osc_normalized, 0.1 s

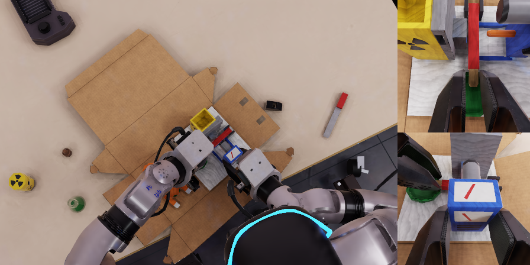R 225 -56 41, 82 26 -51, 30 -95 0, 34. L 262 0 27, 20 -62 -76, -95 -30 -1, 15. Camera 123 67 918, 20 -9 -98, -41 -91 0

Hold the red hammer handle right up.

[0.002, 0.002, 0.002, 0.000, 0.000, 0.000, 1.00, 0.000, 0.000, 0.000, 0.001, -0.001, -0.006, 0.95]
